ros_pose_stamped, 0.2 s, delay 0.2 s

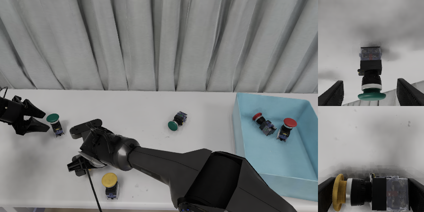R 380 155 15, 44 22 -87, 44 -90 0, 85. L 482 346 72, 33 -56 -76, 87 50 0, 62. Camera 4 -11 556, 75 -1 -66, -1 -100 1
right_pose: {position: {x: 0.3805, y: 0.1555, z: 0.0150}, orientation: {x: -0.942, y: -0.221, z: -0.246, w: 0.058}}
right_gripper: {position: 0.0846}
left_pose: {position: {x: 0.4823, y: 0.3456, z: 0.0724}, orientation: {x: 0.470, y: 0.812, z: -0.171, w: 0.300}}
left_gripper: {position: 0.0621}

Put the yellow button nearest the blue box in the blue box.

right_pose: {position: {x: 0.3798, y: 0.1561, z: 0.0188}, orientation: {x: -0.942, y: -0.220, z: -0.247, w: 0.059}}
right_gripper: {position: 0.0308}
left_pose: {position: {x: 0.4835, y: 0.3450, z: 0.0781}, orientation: {x: 0.474, y: 0.810, z: -0.168, w: 0.302}}
left_gripper: {position: 0.0625}
